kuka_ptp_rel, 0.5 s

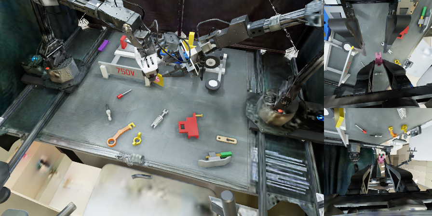R joints -12 -8 40 91 35 67, -43 -22 204, -43 79 -44, -87 -49 -2, 43. L joints -12 15 -10 9 75 -44, -71 10 188, 11 -19 -98, -87 -50 0, 21. Camera -563 -161 708, 57 15 -81, 25 -97 -1

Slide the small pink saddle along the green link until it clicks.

R: PTP_REL {A1 -2.35, A2 -3.28, A3 1.58, A4 -3.68, A5 1.90, A6 2.90}
R: GRIP(43.8)
L: PTP_REL {A1 0.10, A2 -0.03, A3 0.16, A4 -0.01, A5 -0.14, A6 0.08}
L: GRIP(8.8)
